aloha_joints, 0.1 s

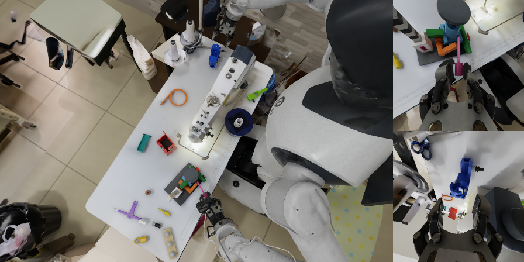R joints 10 -27 -21 -77 94 56 16, 479 -360 161, 18 32 -93, -94 -23 -26, 72. L joints -28 65 63 -113 75 -37 9, 157 360 78, 69 -40 -61, -47 -88 4, 18. Camera 237 308 1017, 12 -21 -97, -87 -50 0
[-0.493, 1.143, 1.106, -1.967, 1.314, -0.638, 0.154, 0.15, 0.177, -0.465, -0.372, -1.337, 1.638, 0.982, 0.276, 0.60]

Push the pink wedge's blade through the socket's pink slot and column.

[-0.542, 1.153, 1.075, -1.907, 1.189, -0.565, 0.044, 0.00, 0.177, -0.465, -0.372, -1.337, 1.638, 0.982, 0.276, 0.60]
